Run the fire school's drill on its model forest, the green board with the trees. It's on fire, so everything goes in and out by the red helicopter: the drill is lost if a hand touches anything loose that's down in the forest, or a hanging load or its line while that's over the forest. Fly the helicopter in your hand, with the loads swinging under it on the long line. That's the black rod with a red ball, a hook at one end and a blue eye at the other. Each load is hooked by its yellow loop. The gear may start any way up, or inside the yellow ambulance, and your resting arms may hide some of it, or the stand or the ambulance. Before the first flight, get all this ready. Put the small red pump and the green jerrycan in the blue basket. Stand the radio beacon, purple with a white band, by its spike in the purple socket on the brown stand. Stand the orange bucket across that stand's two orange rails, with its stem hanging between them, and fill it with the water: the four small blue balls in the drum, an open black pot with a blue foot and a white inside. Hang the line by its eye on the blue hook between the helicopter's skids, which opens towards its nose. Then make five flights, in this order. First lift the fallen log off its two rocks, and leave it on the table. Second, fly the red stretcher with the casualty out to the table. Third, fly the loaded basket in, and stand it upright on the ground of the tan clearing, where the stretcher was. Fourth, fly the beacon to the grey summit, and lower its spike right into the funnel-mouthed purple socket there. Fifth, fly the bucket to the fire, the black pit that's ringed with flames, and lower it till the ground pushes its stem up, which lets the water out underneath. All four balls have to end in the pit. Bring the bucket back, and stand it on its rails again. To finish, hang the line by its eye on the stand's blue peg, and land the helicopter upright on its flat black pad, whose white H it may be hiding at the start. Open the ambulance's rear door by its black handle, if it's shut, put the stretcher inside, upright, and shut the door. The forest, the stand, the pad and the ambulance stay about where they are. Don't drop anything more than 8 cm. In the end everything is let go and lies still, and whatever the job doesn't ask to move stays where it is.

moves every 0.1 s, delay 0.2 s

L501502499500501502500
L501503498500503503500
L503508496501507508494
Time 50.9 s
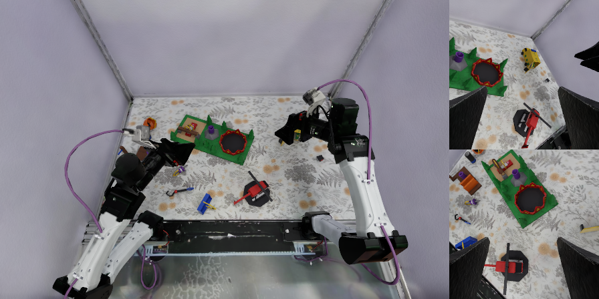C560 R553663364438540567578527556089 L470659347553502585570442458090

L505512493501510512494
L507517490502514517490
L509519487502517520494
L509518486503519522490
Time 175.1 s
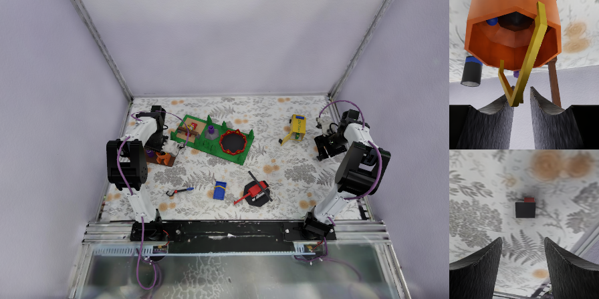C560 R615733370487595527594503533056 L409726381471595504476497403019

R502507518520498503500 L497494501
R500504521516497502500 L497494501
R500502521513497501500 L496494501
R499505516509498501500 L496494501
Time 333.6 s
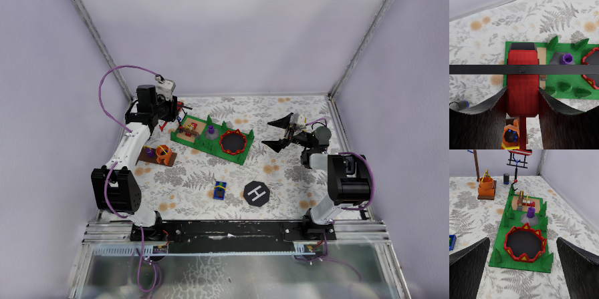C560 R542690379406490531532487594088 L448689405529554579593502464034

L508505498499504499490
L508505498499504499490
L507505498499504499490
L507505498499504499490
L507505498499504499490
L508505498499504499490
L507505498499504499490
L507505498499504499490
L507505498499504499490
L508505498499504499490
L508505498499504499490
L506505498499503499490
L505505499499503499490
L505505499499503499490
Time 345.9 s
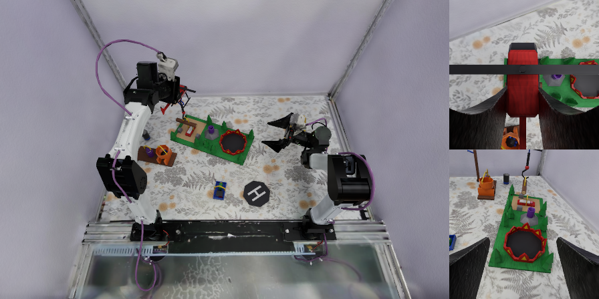C560 R542690379406490531532487594088 L452671414532554578592501462034

L468487510499497500490
L464490512498497500490
L461497513498496500490
L459502514497496500490
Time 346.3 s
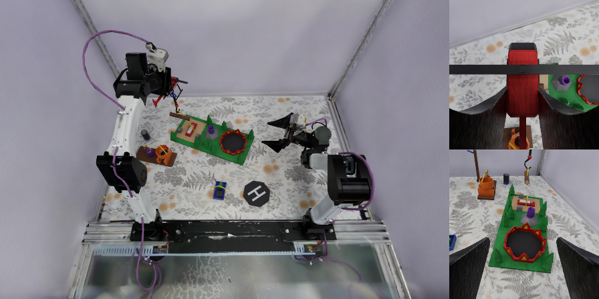C560 R542690379406490531532487594088 L443664419527552581595501468034

L459511513497496500490
L459516514498497500490
L473514509
L476517509500499500490
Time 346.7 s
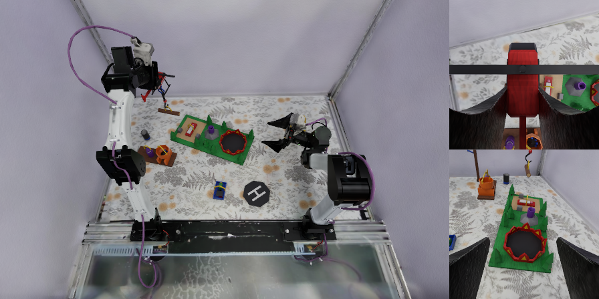C560 R542690379406490531532487594088 L429666424521554582597500475034

L477519511501499501490
L483515510
L479526512501499501490
L479535513501499500490
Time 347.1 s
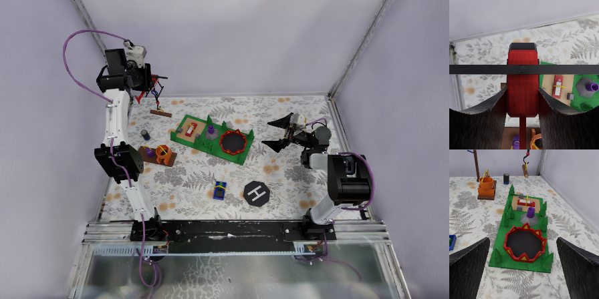C560 R542690379406490531532487594088 L422670426518555582598500479034

L479543513501499500490
L480543511502499500490
L486526509504500501490
L491517509506500501490
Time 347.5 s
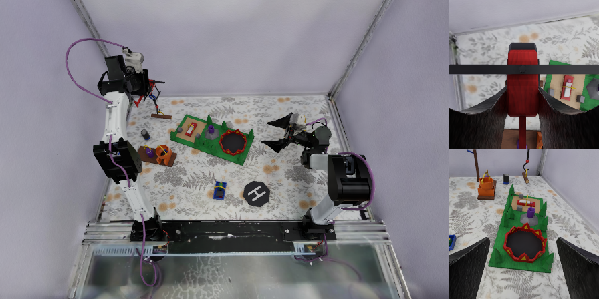C560 R542690379406490531532487594088 L417682428516558580598498482034

L494511508507501502490
L494512506506501501490
L495512502504501501490
L495507502504501501490
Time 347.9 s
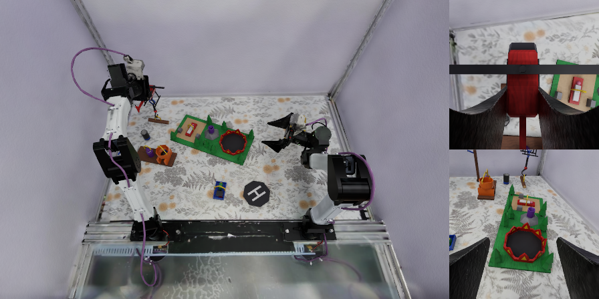C560 R542690379406490531532487594088 L415690430515557580599498483034

L495506501505501501490
L495505500504501501490
L496506499503501501490
L496503499504501501490
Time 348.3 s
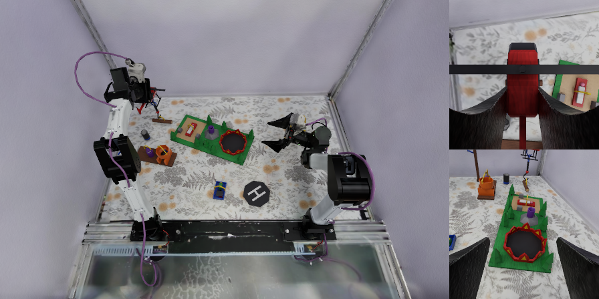C560 R542690379406490531532487594088 L415694431515557581599499483034

L496503499504501501490
L496505497
L497503497
L496501497
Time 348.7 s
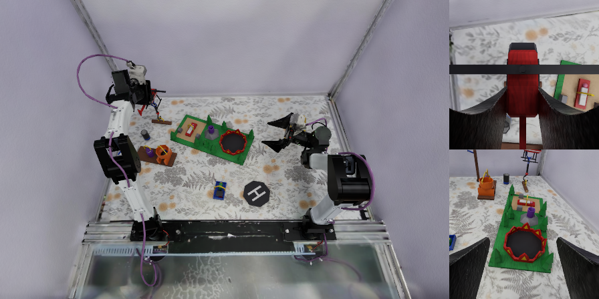C560 R542690379406490531532487594088 L415695432515556581599499483034

L496501496
L497500496
L497500495
L497499495
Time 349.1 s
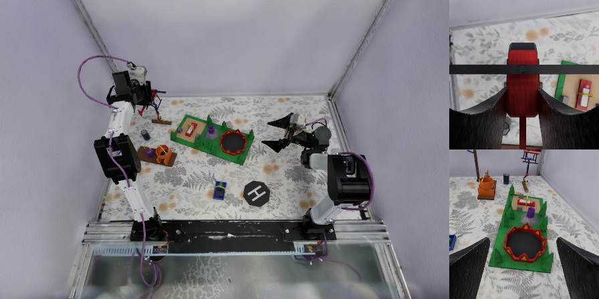C560 R542690379406490531532487594088 L414696432515556582599499483034

L497499495
L497499495
L497498495
L497499495
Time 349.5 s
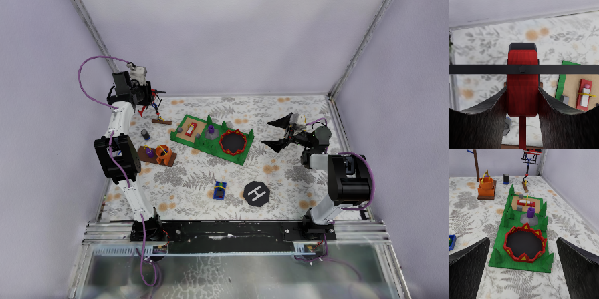C560 R542690379406490531532487594088 L414696432515555582599499483034

L497498495
L497498495
L497499495
L497498495
L497499495
L497499495
L497499495
L497499495
L497499495
L498497495
L499492497
L500487499503501501490
L501489499
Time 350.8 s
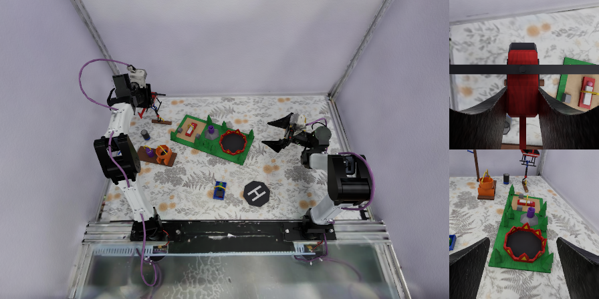C560 R542690379406490531532487594088 L413699431514557581599499483034

L501495500
hold
hold
L500502500
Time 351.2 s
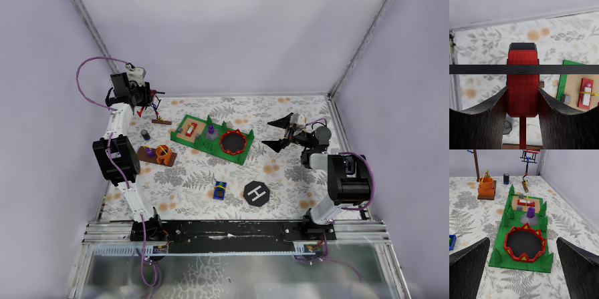C560 R542690379406490531532487594088 L414696431515554583598500482034

L501502500
L500502500
L500502500
L500502500
L500502500
L501503499
L500503497
L500504495
L500505493
L500504491
L500502490
L499501490
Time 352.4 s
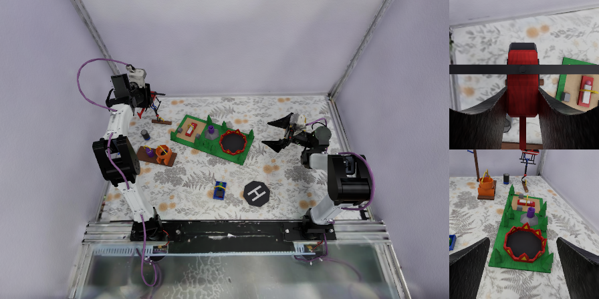C560 R542690379406490531532487594088 L414697429515555582598500482034

L499501491
L499500494
L499501494
L500502494
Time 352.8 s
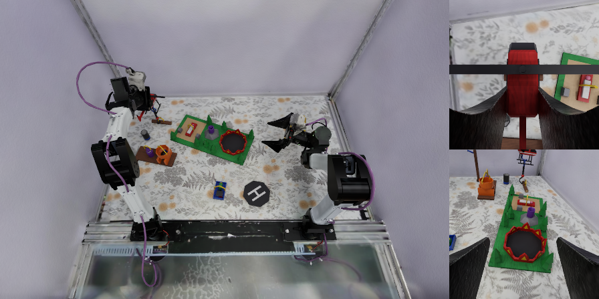C560 R542690379406490531532487594088 L414698426515555582598500482034

L500503494
L499502495
L499501497
L499501498
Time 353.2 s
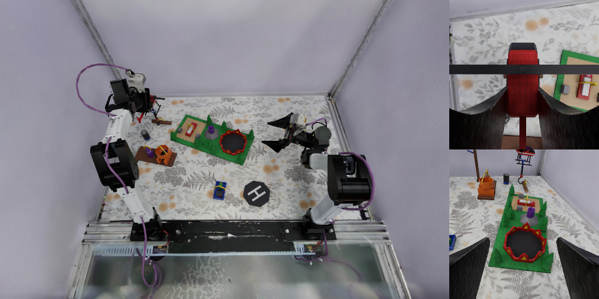C560 R542690379406490531532487594088 L414698424515555582598500482034

hold
hold
hold
hold
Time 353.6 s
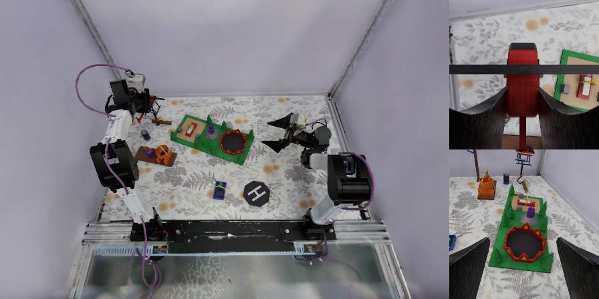C560 R542690379406490531532487594088 L413698424515555583598500482034

hold
hold
hold
hold
hold
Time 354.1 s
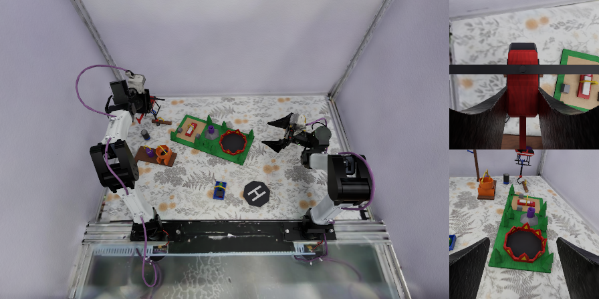C560 R542690379406490531532487594088 L413699424515555582598500482034

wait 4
L500499500
L500498500
L500496500
L501492500
L501487500
L503480499
L504473498
L509464497501502500490
L513460495
L522461491501504500490
L529464488500505500490
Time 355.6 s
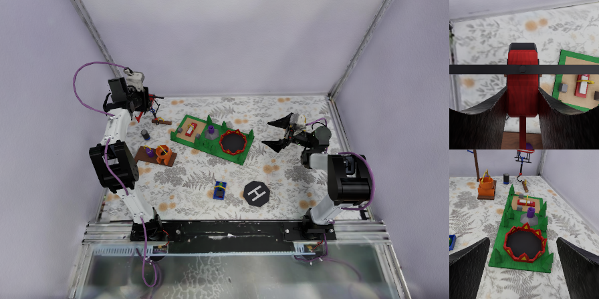C560 R542690379406490531532487594088 L414693423515554583598500482034

L538470484499507499490
L545475481498508499490
L534482485498506499490
L535488484498506499490
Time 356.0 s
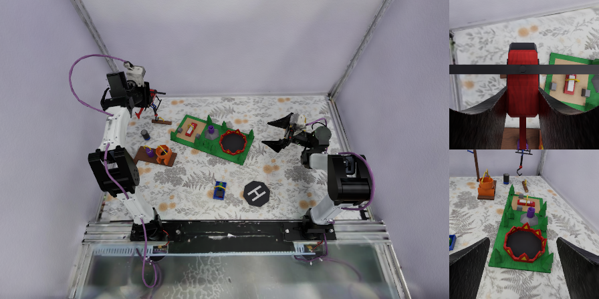C560 R542690379406490531532487594088 L422684419519553583597501477034

L537494482497506499490
L533500484496505499490
L537507481495506499490
L539514480495505499490
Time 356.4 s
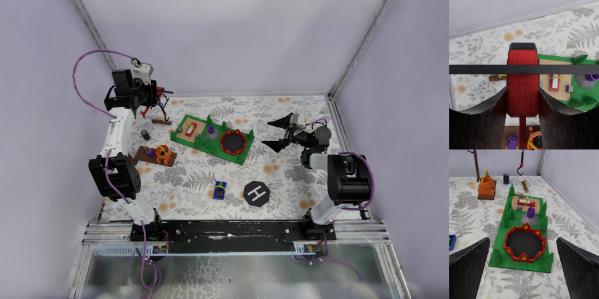C560 R542690379406490531532487594088 L432678415525551583595502470034

L528517484494503499490
L528518487495503499490
L526515492497502500490
L525521493
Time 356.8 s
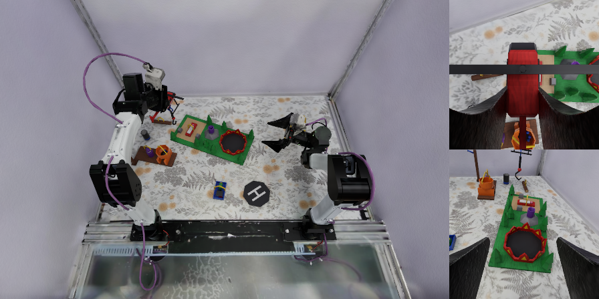C560 R542690379406490531532487594088 L442680410532553579593501462034

L524522496498501500490
L520522502
L513520507
L508514508
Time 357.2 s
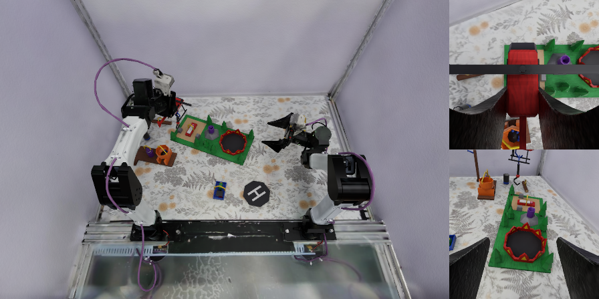C560 R542690379406490531532487594088 L449686407535555576591500459034

L506512510
L506513510
L505516510
L506519510
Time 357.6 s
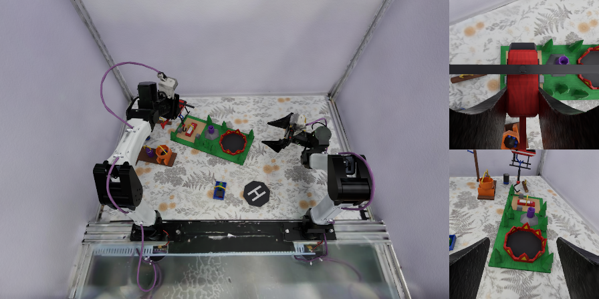C560 R542690379406490531532487594088 L450688408534553578591501459034

L506521510497498500490
L505521510497498500490
L505524510496498500490
L505525510495498500490
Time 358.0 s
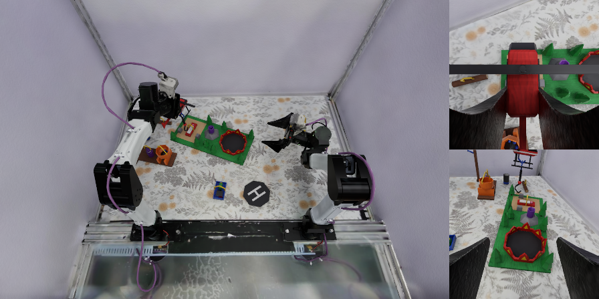C560 R542690379406490531532487594088 L451688409534551579591502459034

L505523509495498500490
L505522508495498500490
L504520507496498500490
L504519507496498500490
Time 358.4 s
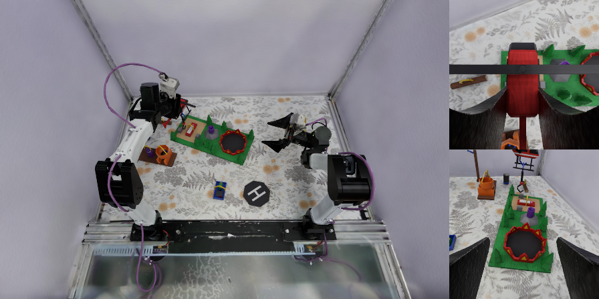C560 R542690379406490531532487594088 L452690410535552578591501459034

L504519506496498500490
L504519506495498500490
L504520505495498500490
L504520505495498500490
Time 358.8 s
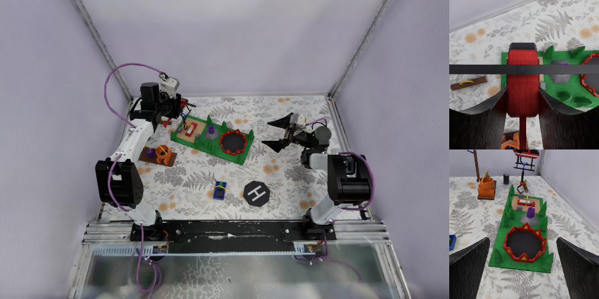C560 R542690379406490531532487594088 L452690410535551579591502459034

L503520505495498500490
L504520505495498500490
L504520505495498500490
L504520505495498500490
L504520505495498500490
L504520505495498500490
L503518504495498500490
L501512502497498500490
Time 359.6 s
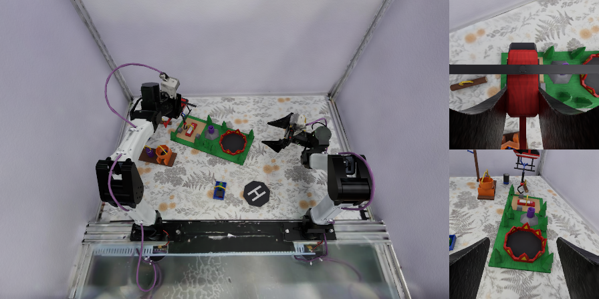C560 R542690379406490531532487594088 L452692411534552578591501459034

L499503501
hold
L499497500
L499497500
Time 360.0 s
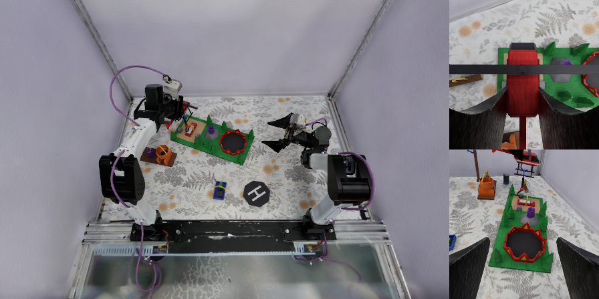C560 R542690379406490531532487594088 L453695412533554577592500460034

L500497500
L500497500
L500498500
L500497500
L500497500
L500498500
L500498500
L500498500
L500498500
L500498500
L500498500
L500498501
L501499503
L502499505
L503500508
L505501511
L505499514
L505495516
L505489517503500500490
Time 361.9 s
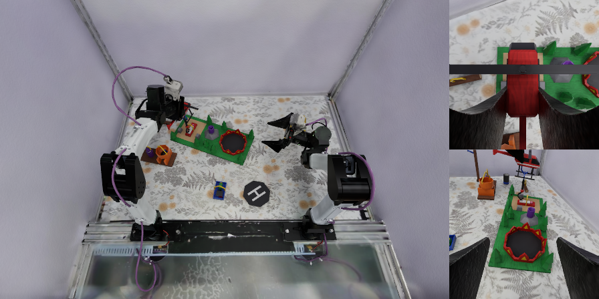C560 R542690379406490531532487594088 L454699413533556576592499461034

L504485517504500500490
L504485516504500500490
L504487515504500500490
L504489514503500500490
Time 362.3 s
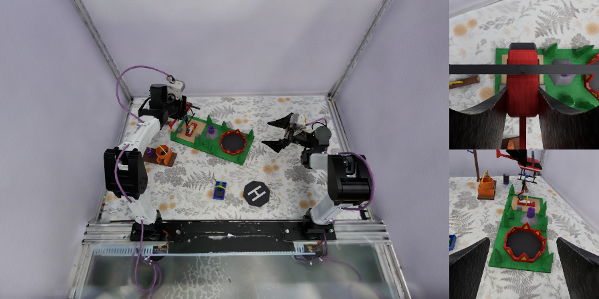C560 R542690379406490531532487594088 L455700416533556576592499461034

L503490513
L502488511503500499490
L502487509503500499490
L501486508503500499490
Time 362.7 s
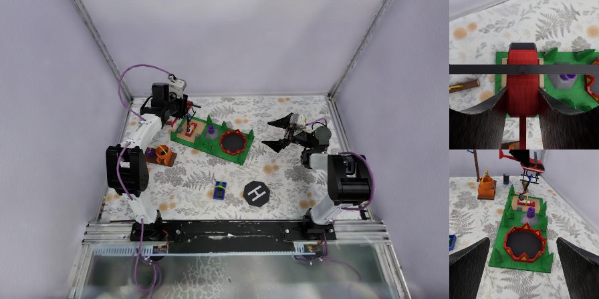C560 R542690379406490531532487594088 L455701417533557576592500460034

L501486508503500500490
L501486508503500500490
L501487507503500500490
L501488506
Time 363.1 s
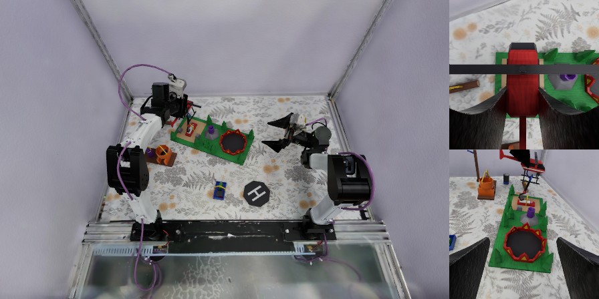C560 R542690379406490531532487594088 L455700418533556576592499461034

L501488506
L501488506
L501488506
L501488506
L501488506
L501489505
L501494503
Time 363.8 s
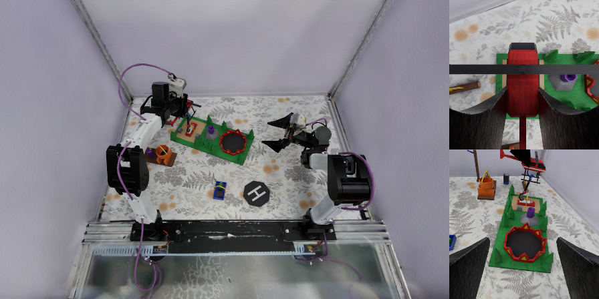C560 R542690379406490531532487594088 L456699418533556576592500461034

hold
L500502499
L500502499
hold
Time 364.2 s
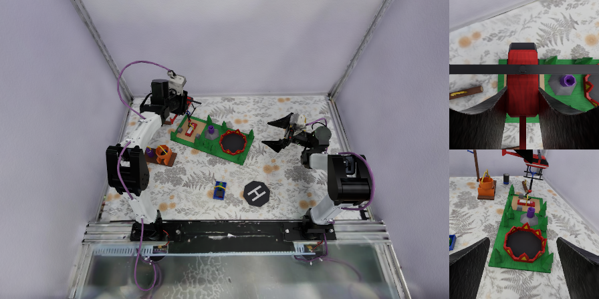C560 R542690379406490531532487594088 L456697420533554578592500461034

hold
L499502499
L499502499
L499502499
L499502499
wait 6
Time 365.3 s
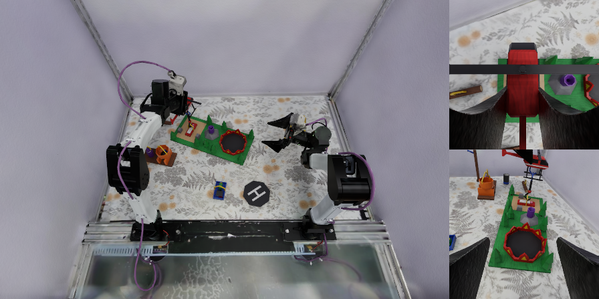C560 R542690379406490531532487594088 L456697420533554577592500461034

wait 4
L500499499
hold
L500498499
L500497499
L500494499
L500491499
L500488499
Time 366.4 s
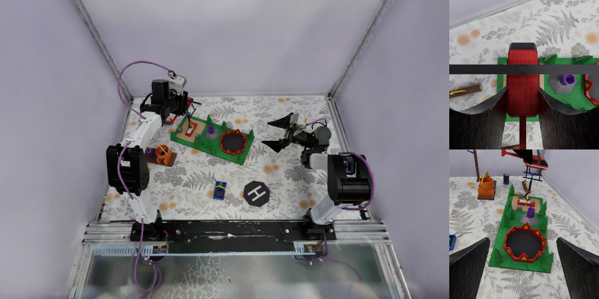C560 R542690379406490531532487594088 L456697419533555577592500461034

L500486499
L500484498
L500483497
L500482497
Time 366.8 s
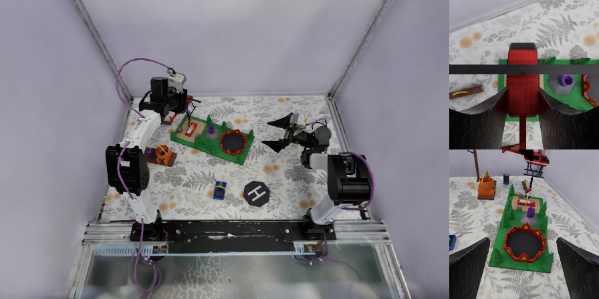C560 R542690379406490531532487594088 L456693420533554577592500461034

L500481496
L500480497
L500481497
L500485497
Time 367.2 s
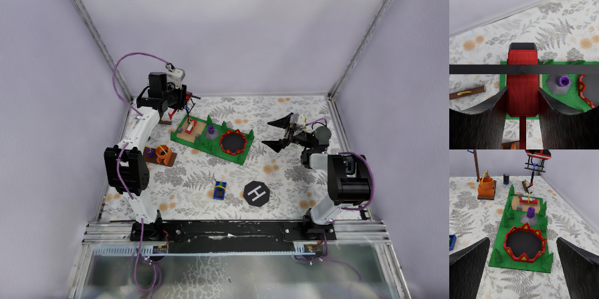C560 R542690379406490531532487594088 L456687420533554578592500461034

L501488497
L501492497
L500494498
L500496498
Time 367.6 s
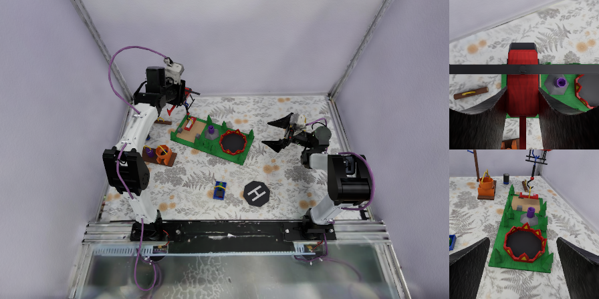C560 R542690379406490531532487594088 L456681420533554578592501461034

L500497499
L501498499
hold
hold
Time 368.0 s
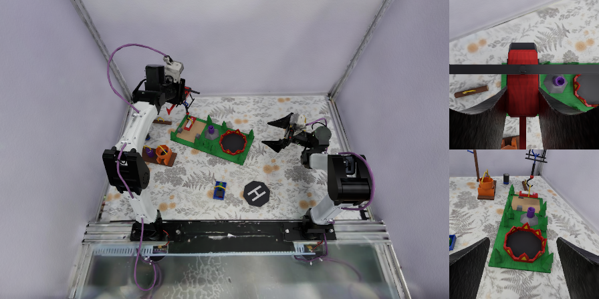C560 R542690379406490531532487594088 L456680419533555577592500461034

hold
L500498500
L500498500
L501498500
hold
L501498500
L500498500
L500498500
hold
hold
L501498500
hold
L501498500
L501498500
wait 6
L500498501
L500497501
L500496501
L500494501
L500490500
L501489498
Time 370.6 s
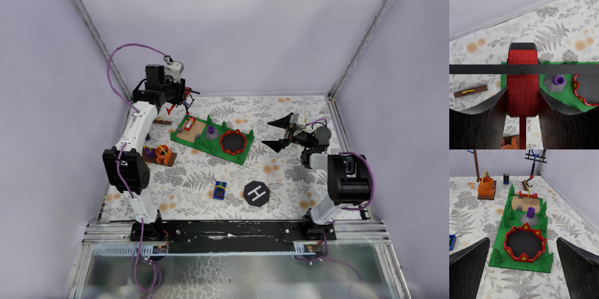C560 R542690379406490531532487594088 L456680419533555577592500460034

L501487494499499500490
L502487490498498500490
L502484483497495500490
L502480477497493500490
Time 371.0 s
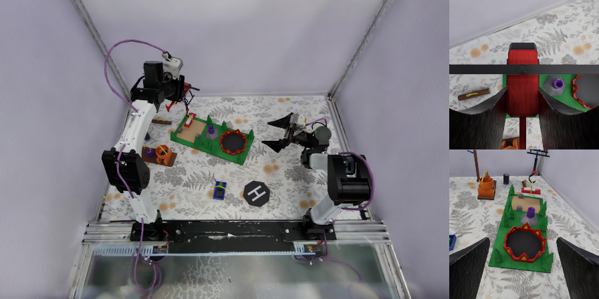C560 R542690379406490531532487594088 L456675419533552578592501460034

L505476467498490500490
L504469459499487499490
L504468453500485499490
L502474450499483499490
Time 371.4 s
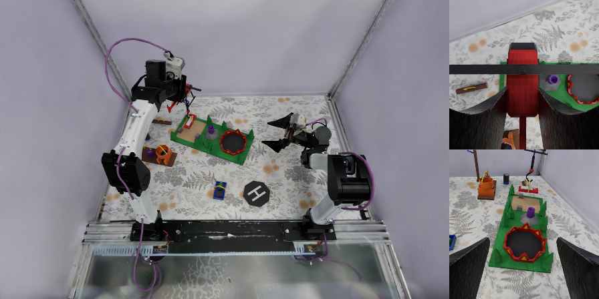C560 R542690379406490531532487594088 L460671414530554578593501463034

L497491460497484500490
L496507460494483500490
L495518460492481501490
L495520464492482501490
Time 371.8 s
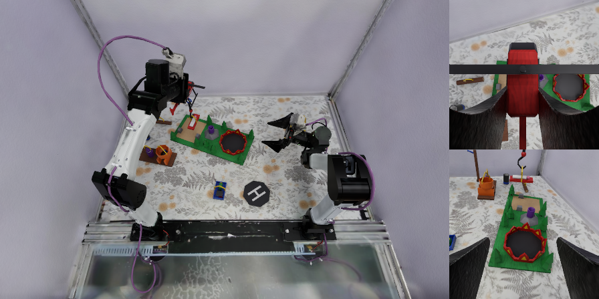C560 R542690379406490531532487594088 L465658401526548584596501471034

L496517460494482501490
L495515458496480500490
L492516463496481501490
L493520461496480501490
